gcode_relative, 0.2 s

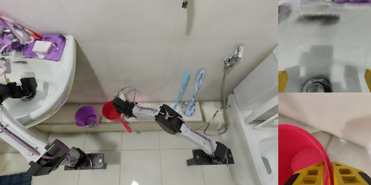R 372 177 151, 55 34 -77, 41 -91 -10, 8. L 270 512 659, 83 0 -56, 0 -100 0, 94. Camera -81 46 1185, 47 -1 -88, -3 -100 -1

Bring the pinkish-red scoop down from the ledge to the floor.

T1 G91 G1 X-12.6 Y-0.8 Z1.8 A0.3 B0.0 C-0.2 S0.0
